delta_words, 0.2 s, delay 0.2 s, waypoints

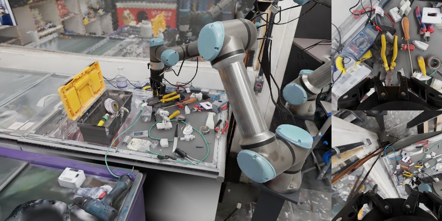R 412 290 1292, -42 87 27, -56 -1 -83, 88. L -46 650 1189, 0 100 0, 52 0 -85, 56. Camera 708, 0 53 85, 100 0 0

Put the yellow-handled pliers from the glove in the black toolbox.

L right 1 down 16 near 1 tipaway 0
